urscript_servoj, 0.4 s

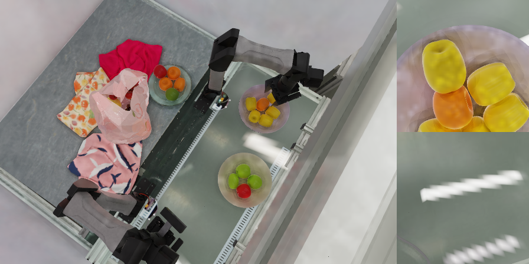R joints 2 63 72 -84 4 -82, 193 -353 202, 25 -5 -97, 96 -10 26, 74. L joints 21 89 82 -77 0 -33, 246 375 150, 9 4 -100, 81 -58 5, 64. Camera 170 -58 1053, -10 16 -98, 84 55 0
servoj([0.0330, 1.1082, 1.2587, -1.4632, 0.0621, -1.4321]) # right
rq_move(0) # right
servoj([0.3705, 1.5602, 1.4302, -1.3436, 0.0012, -0.5755]) # left
rq_move(36) # left

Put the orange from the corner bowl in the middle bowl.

servoj([0.4064, 1.4344, 1.3422, -1.3326, 0.0170, -0.6795]) # left
rq_move(37) # left
